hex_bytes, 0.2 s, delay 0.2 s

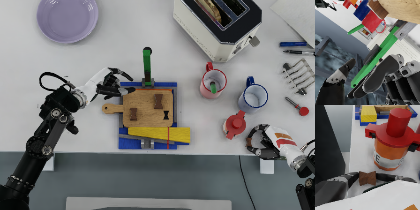R 272 1237 169, -85 53 8, 9 0 100, 24, tips -50 108 195, -57 155 213, -54 106 159, -75 108 152, -95 111 146. L -73 1134 319, 98 2 18, -15 65 75, 43, tips 34 105 189, 38 179 197, 42 129 142, 58 138 132, 77 145 123. Camera 1260, 0 97 22, 100 0 0

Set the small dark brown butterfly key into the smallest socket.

800800800800800800FFF80080080080080080080080080080080080080080080076F80E8458056DA6AF969800800800800800800800800800800800800800800800
